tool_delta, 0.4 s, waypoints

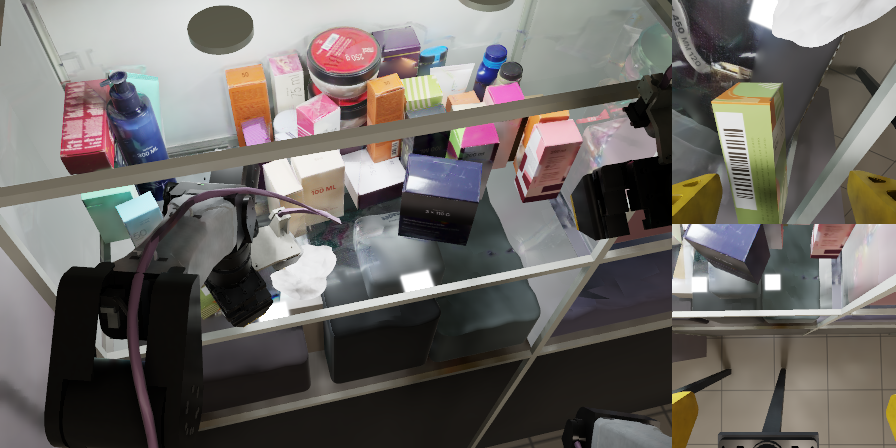R 298 508 369, -10 88 47, 98 0 20, 94. L -143 771 413, -9 98 15, 57 18 -80, 64. Camera 820, 0 83 56, 100 0 0

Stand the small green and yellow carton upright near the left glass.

L511498499507479503501
